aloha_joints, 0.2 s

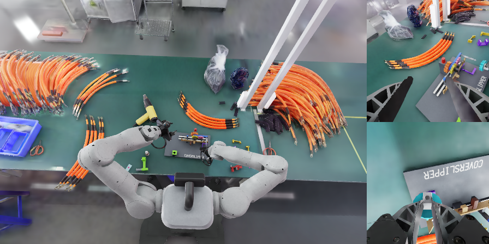R joints -1 -32 -28 -119 -34 -3 52, 376 -142 84, 30 14 -94, 21 95 21, 14. L joints -58 -52 78 -121 -102 -7 -3, 468 94 289, 55 -55 -62, -80 -57 -20, 58. Camera -104 26 1395, 48 0 -88, 3 -100 1
[-1.007, -0.910, 1.366, -2.106, -1.786, -0.129, -0.046, 0.71, -0.025, -0.562, -0.484, -2.084, -0.595, -0.047, 0.901, 0.17]

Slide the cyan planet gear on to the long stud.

[-1.007, -0.910, 1.366, -2.106, -1.786, -0.129, -0.046, 0.72, 0.089, -0.727, -0.638, -2.172, -0.755, 0.134, 1.047, 0.00]
